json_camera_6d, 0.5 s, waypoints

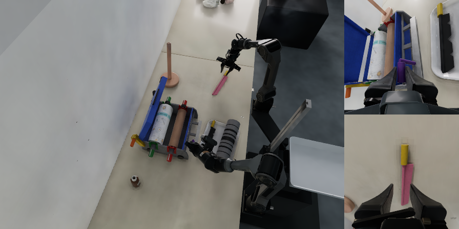R 348 -281 1561, -18 61 77, 85 50 -19, 33. L 106 156 1219, -34 -28 90, 75 50 44, 16. Camera 1234, 0 -54 -84
{"right": {"position": [0.348, -0.281, 1.561], "rotation": [0.500, -0.620, 0.604, 0.847, 0.496, -0.191], "gripper": 0.033}, "left": {"position": [0.106, 0.156, 1.219], "rotation": [0.574, -0.818, -0.039, 0.745, 0.503, 0.438], "gripper": 0.016}}

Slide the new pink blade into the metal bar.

{"right": {"position": [0.393, -0.341, 1.580], "rotation": [0.487, -0.566, 0.665, 0.852, 0.475, -0.220], "gripper": 0.034}, "left": {"position": [0.106, 0.156, 1.219], "rotation": [0.575, -0.818, -0.039, 0.745, 0.503, 0.438], "gripper": 0.009}}
